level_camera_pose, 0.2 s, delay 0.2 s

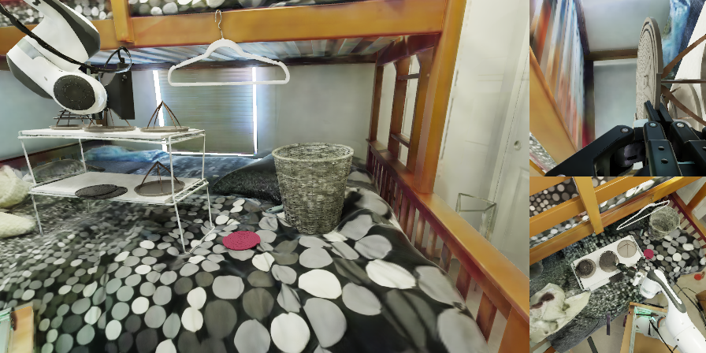R -513 19 897, -38 5 92, -6 100 -7, 5. Camera 587, -1 31 95, 100 2 0
R372505474462505592494600493005

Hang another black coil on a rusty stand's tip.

R372510474462505592497600494000
